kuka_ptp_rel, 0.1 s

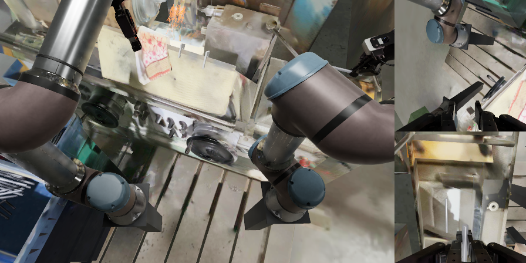R joints 34 -98 100 -83 -77 -126, 377 -521 344, 10 26 -96, -94 34 0, 10. L joints 71 -87 70 -47 -116 65, 363 199 491, -52 -30 -80, 81 13 -58, 33. Camera -180 31 998, 46 0 -89, -2 -100 -1

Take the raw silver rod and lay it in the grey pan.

R: PTP_REL {A1 0.43, A2 0.99, A3 3.31, A4 -4.40, A5 0.08, A6 0.42}
R: GRIP(0.2)
L: GRIP(33.9)
